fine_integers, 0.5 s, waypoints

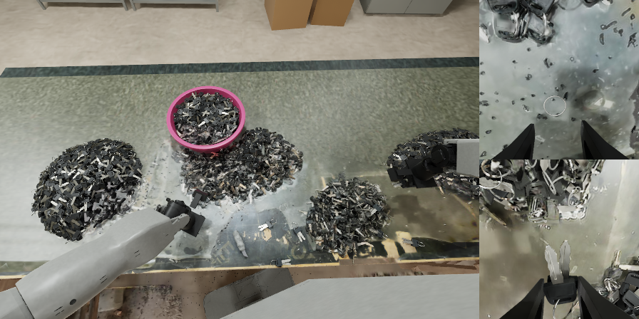R 265 -638 99, 0 0 -100, 96 -29 0, 28. L 405 118 52, 7 -11 -99, -72 -69 3, 39. Base. Head -20 63. Camera 179 33 897, 43 -16 -89, -35 -94 0
26540,-63803,9925,-25223,-18715,-10,2805,40468,11821,5212,28162,-12044,1608,3921,0,0,0,-3544,11037

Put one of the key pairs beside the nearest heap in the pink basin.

26509,-63771,9861,-25169,-18761,-18,1246,40131,12327,3200,28861,-12280,109,3972,-32,-20,-5,-3542,11040
